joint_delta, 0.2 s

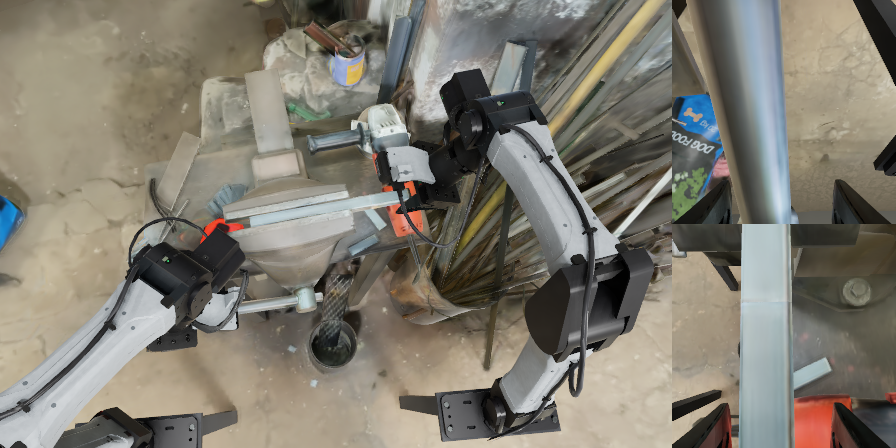R joints 10 111 101 -78 -34 -86, 352 -152 167, -7 55 -83, 99 12 0, 48. L joints -37 84 63 -82 -18 46, 181 238 118, 1 39 -92, -100 -7 -4, 49. Camera 55 5 885, 33 -6 -94, -8 -100 4

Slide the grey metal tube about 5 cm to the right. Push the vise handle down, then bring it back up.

R500501500492486495501 L493494515506506479501
